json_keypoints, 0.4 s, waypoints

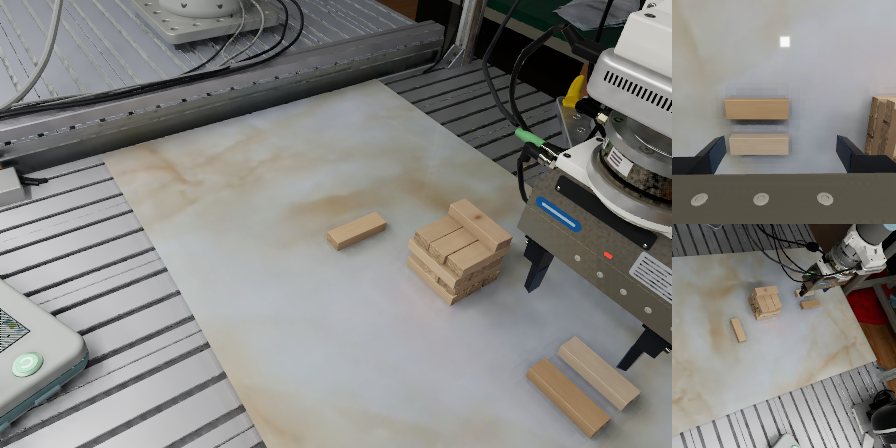R 483 199 92, -1 0 -100, -1 -100 0, 93. Camera 836 300 443, -46 -59 -67, -82 57 6
{"arm": {"points": [484.2, 199.0, 212.2, 484.0, 255.2, 92.2, 482.9, 142.6, 92.2]}}

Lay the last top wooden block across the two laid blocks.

{"arm": {"points": [445.4, 61.1, 225.2, 446.6, 117.5, 105.2, 442.7, 4.7, 105.2]}}
